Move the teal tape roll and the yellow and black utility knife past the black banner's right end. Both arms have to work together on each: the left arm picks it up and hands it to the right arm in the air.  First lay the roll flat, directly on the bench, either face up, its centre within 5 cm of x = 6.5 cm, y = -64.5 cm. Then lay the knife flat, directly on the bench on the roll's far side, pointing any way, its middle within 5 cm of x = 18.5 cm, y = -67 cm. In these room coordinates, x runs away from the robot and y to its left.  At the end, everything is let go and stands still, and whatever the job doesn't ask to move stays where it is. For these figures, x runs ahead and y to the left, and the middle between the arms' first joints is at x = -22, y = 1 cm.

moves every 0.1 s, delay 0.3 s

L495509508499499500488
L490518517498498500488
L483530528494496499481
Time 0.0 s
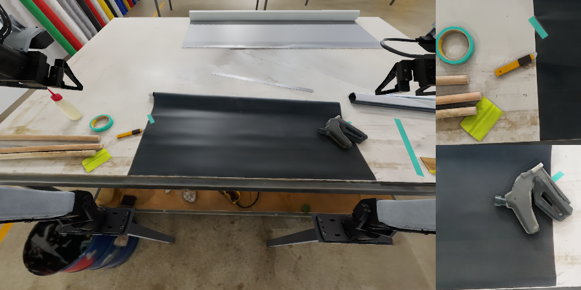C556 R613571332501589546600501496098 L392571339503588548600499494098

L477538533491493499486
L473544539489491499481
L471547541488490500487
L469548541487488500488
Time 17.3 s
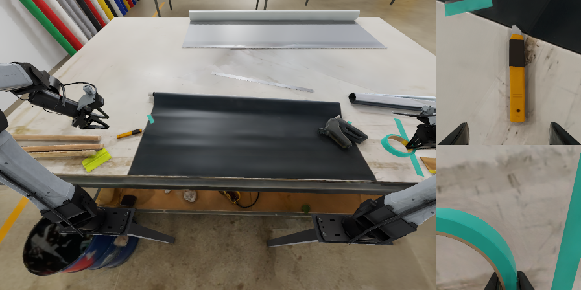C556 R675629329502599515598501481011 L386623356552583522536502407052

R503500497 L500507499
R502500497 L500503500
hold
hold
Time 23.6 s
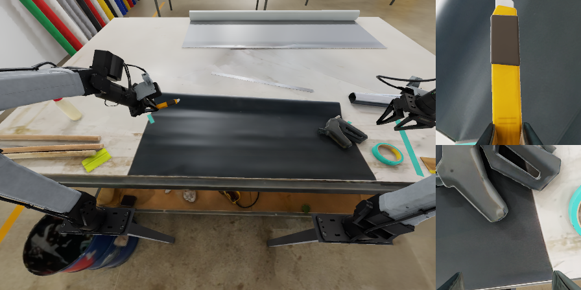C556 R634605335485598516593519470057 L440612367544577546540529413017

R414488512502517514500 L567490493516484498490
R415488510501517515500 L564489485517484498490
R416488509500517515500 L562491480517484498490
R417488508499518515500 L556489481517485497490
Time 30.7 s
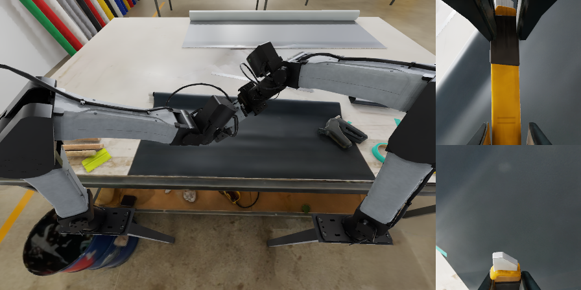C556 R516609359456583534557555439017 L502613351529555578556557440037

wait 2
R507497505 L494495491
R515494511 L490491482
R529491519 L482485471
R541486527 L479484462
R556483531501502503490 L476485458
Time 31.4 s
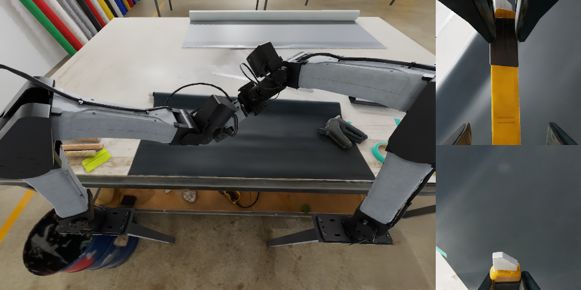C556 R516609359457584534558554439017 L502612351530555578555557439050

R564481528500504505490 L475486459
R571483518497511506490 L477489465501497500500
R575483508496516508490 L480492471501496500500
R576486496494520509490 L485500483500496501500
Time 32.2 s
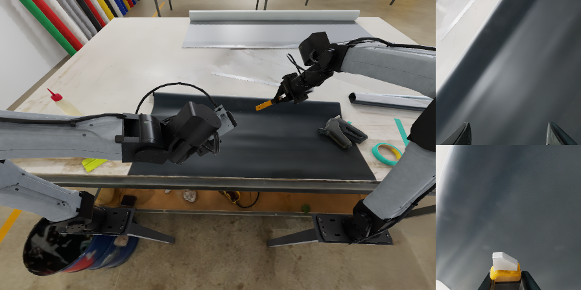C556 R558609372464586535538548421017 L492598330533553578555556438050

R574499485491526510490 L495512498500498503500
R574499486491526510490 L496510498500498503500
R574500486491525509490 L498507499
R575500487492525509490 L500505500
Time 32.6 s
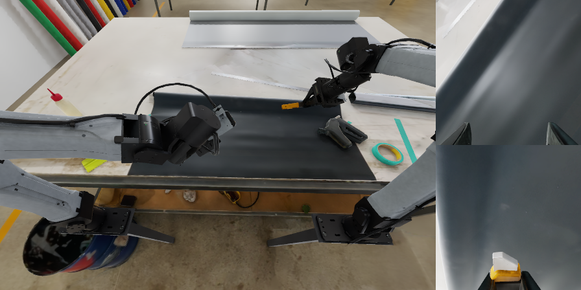C556 R586612369469589534509538408017 L491599330531553579556557439050

R575501492492525509490 L500505500
R576503495493526508490 L501505500
R576504496493526508490 L501505500
R577505495492526508490 L501505500
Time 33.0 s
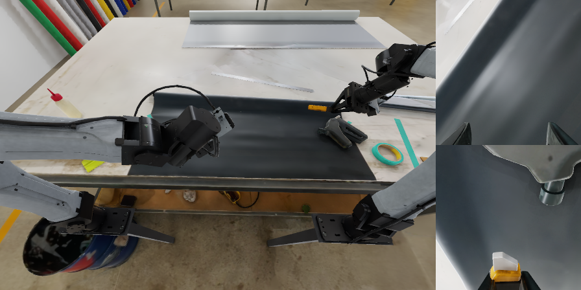C556 R612614363473591530479525406017 L490599329530553579557557441050

R579505496492526507490 L501503500
R579510496493526507490
R578514496492526506490
R573519496493522504490
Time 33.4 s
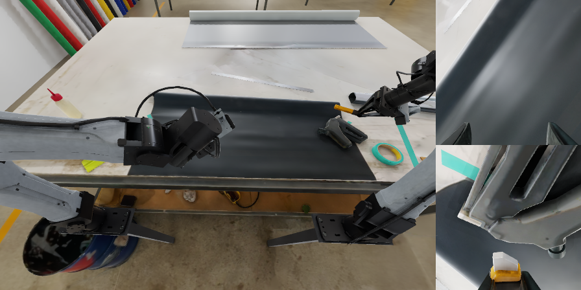C556 R639617361475593527450512414017 L490600329529554579556558441050

R567522497495517503490
R554521497498511501490
R544518498500506500490
R526509498
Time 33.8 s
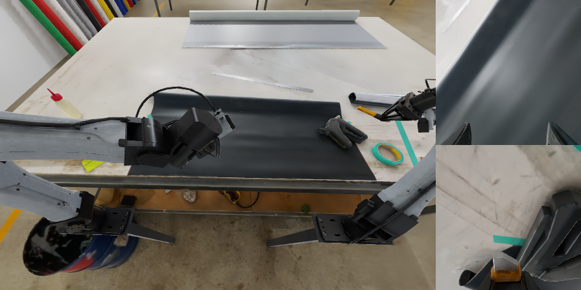C556 R664623360475594524430500429017 L490601329529554579556558440050

R514502499
R507498498
R506497498
R505499498
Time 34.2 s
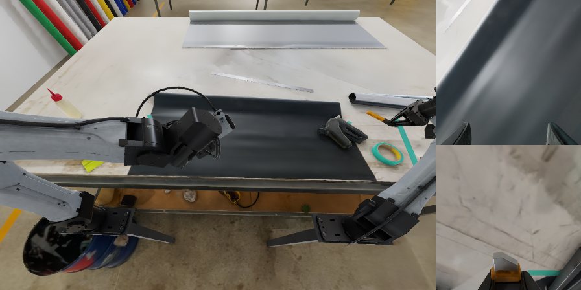C556 R676629360476594524424498435017 L490601329529554579556558440050

R505500498
R503501498
R502501499
hold
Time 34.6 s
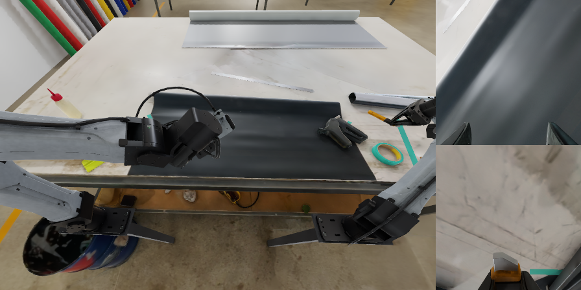C556 R677628360477594525425499434017 L490601329529554579556558440050

hold
hold
hold
hold
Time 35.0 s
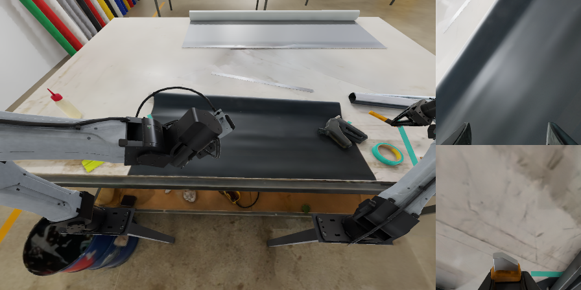C556 R678628360477594525425499434017 L490601329529554579556558440050

R500510500
R500521500
R498529498
R495529496
R496523496
R496519496
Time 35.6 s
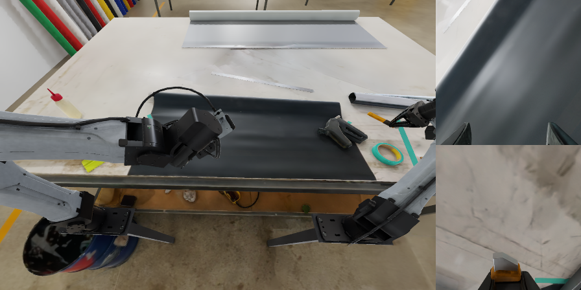C556 R678632360478594525425500434017 L490601329529554579556558440050

R497515497
R497512497
R497508497
R496506497
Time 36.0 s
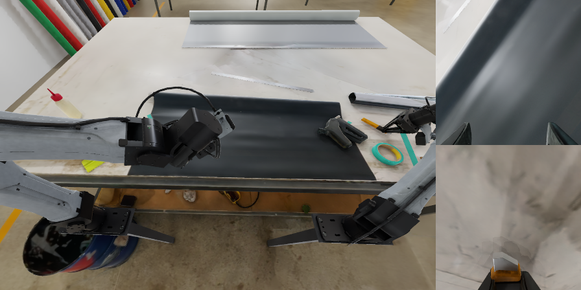C556 R678640360477594524425499434017 L490601329529554579556558440050

R497504497
R497504497
R497504498
R497504497
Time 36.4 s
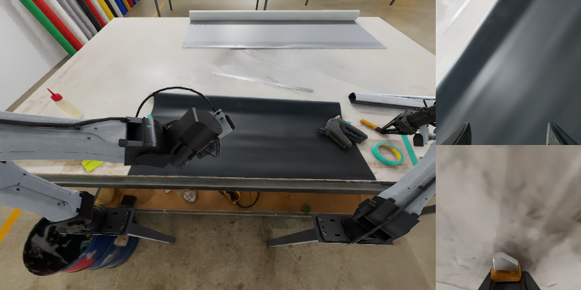C556 R678641360477594524425499434017 L490601329529554579556558440050

R497502497
R497502498
R497502498
R497502498
R497502498
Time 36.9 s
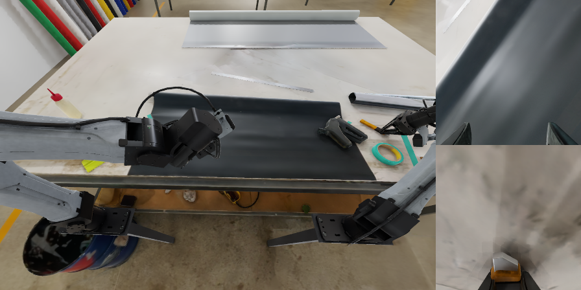C556 R678642360477594525425499434017 L490601329529554579556558440050

R498502499
R499502499
R499502499
hold
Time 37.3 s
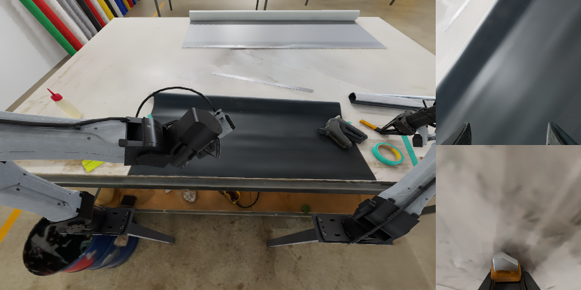C556 R677642360477594525425499434017 L490601329529554579556558440050

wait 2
R499501500499500501524
R499501500499500500524
R501501501500500500518
R502500502
R501499502
R501499502
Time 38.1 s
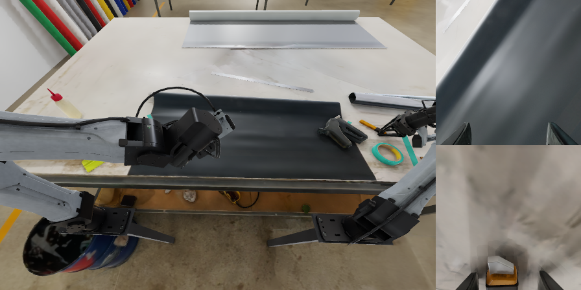C556 R677642359476594524425498434039 L490601329529554579556558440050

R501493502
R502487502
R501474501
R503463503502500498500
R502452500503500496500
R500446497504500495500
R497446493505500495500
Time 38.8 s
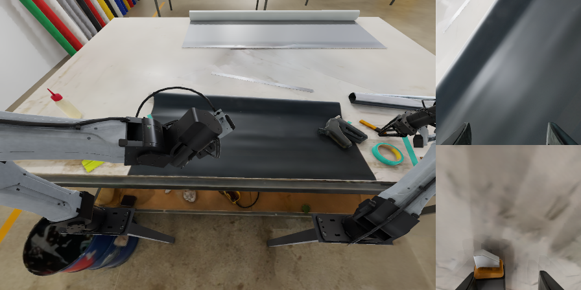C556 R675640358473594521425494434040 L490601329529554579556558440050

R498439493507500493500
R501447496507500492500
R501462496505500494500
R501478497503500496500
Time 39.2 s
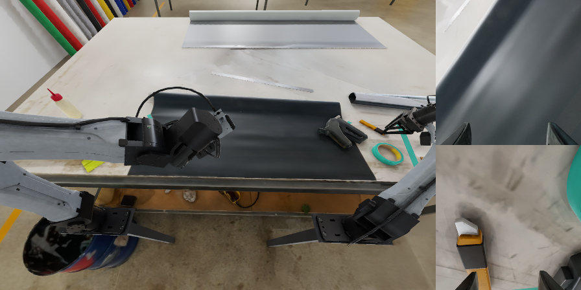C556 R673633356471594519425490435040 L490601329529554579556558440050

R501483497502500498500
R501483497503500497500
R502482498503500497500
R502483499503500497500
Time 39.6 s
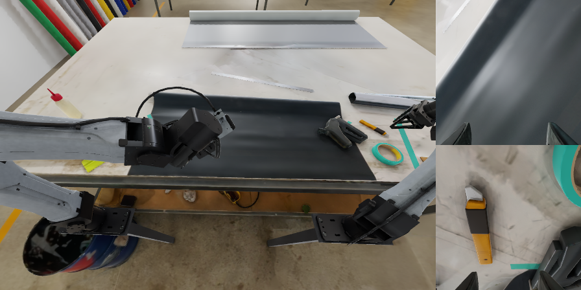C556 R673625355474594522425494435040 L490601329529554579556558440050

R503485501503500497500
R502490501503500497500
R502495501
hold
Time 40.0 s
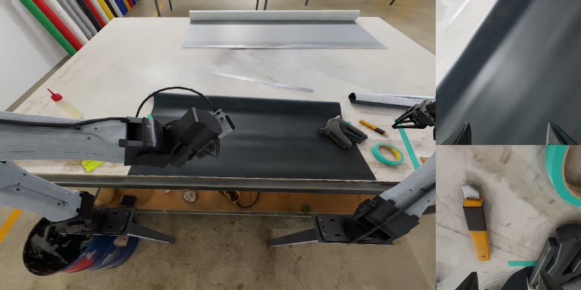C556 R673623354475594523424496435040 L490601329529554579556558440050

R500502500
R500504501
R500504500
R500503500
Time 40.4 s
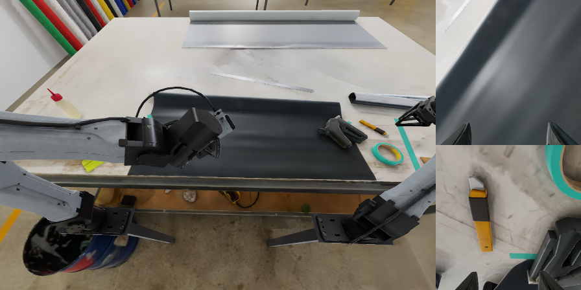C556 R673620354477594525424498435040 L490601329529554579556558440050

R500502500
hold
hold
hold
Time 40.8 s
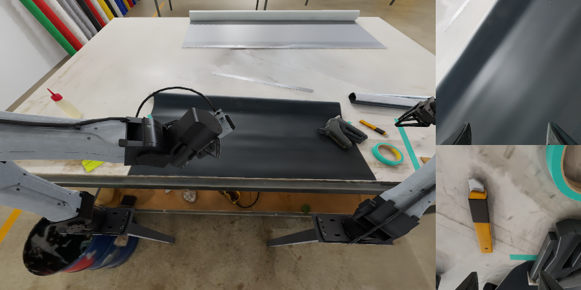C556 R673621354477594524424498435040 L490601329529554579556558440050

hold
hold
hold
hold
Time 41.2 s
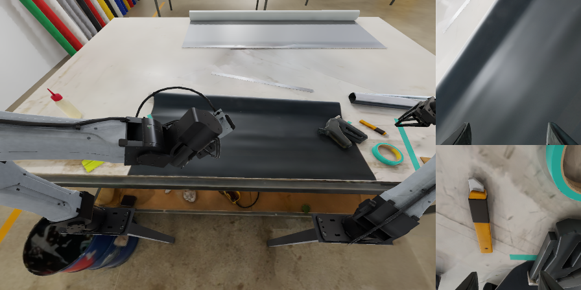C556 R673621354477594524424498435040 L490601329529554579556558440050

hold
hold
hold
hold
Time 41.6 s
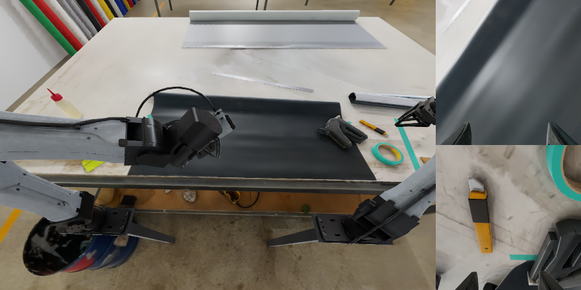C556 R673621354477594524424498435040 L490601329529554579556558440050

hold
hold
hold
hold
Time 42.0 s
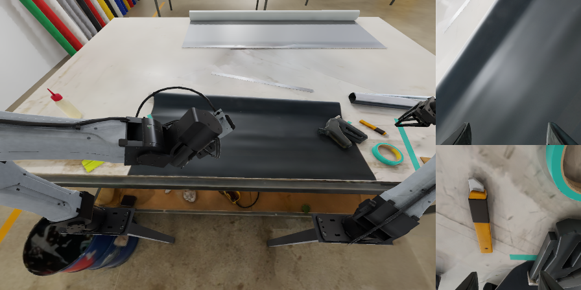C556 R673621354477594524424498435040 L490601329529554579556558440050

done
